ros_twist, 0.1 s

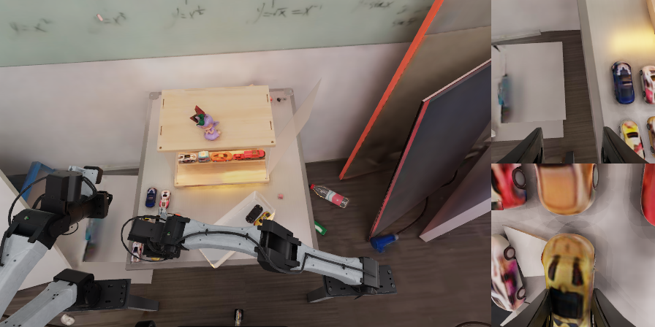R 117 209 23, 3 40 -92, -6 -91 -40, 28. L 242 344 163, 58 -6 -81, -10 -99 0, 40. Camera -93 -42 956, 47 -3 -88, -5 -100 1

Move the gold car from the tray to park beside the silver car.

right_twist: {linear: {x: 0.000, y: 0.000, z: 0.000}, angular: {x: 0.00, y: 0.00, z: 0.00}}
right_gripper: {position: 0.022}
left_twist: {linear: {x: 0.000, y: 0.000, z: 0.000}, angular: {x: 0.00, y: 0.00, z: 0.00}}
left_gripper: {position: 0.041}
